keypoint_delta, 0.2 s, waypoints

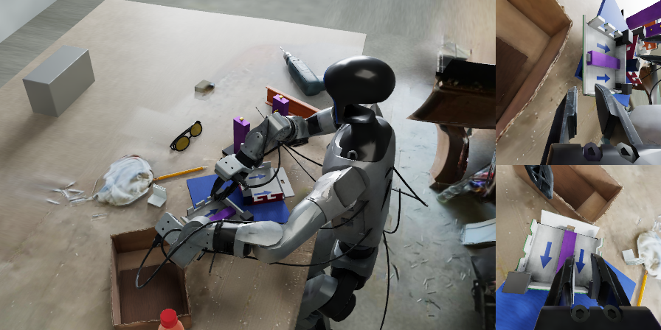R -71 909 913, -59 72 -35, -73 -29 62, 17. L -107 940 798, 9 67 74, 60 -63 49, 18. Camera 1047, 0 66 75, 100 0 0

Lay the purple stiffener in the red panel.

R487471491528514489498513532 L494490512500513490498501498
